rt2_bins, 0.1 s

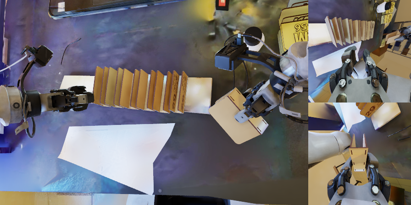R 303 -211 177, -35 60 -72, 58 -45 -67, 36. L 352 140 187, 17 -65 -74, -11 -76 65, 19. Camera 235 -201 859, 14 25 -96, -1 -97 -26

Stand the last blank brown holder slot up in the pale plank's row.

0 129 144 133 144 141 117 255 122 121 133 109 130 129 214
